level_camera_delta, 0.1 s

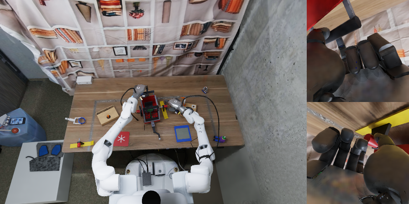R 116 1368 767, -43 87 24, 15 34 -93, 20, tips -46 -144 237, -46 -176 237, -11 -127 173, 11 -126 167, 23 -134 140. L -44 1231 820, 21 93 29, -17 -26 95, 16, tips -68 151 218, -69 178 220, -32 149 128, -13 151 125, 2 166 111. Camera 1419, 0 86 51, 100 0 0

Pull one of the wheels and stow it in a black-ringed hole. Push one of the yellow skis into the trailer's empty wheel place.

R498500500500500500480t500500500i500500500m500500500 L500500500500500500484t500500500i500500500l500500500
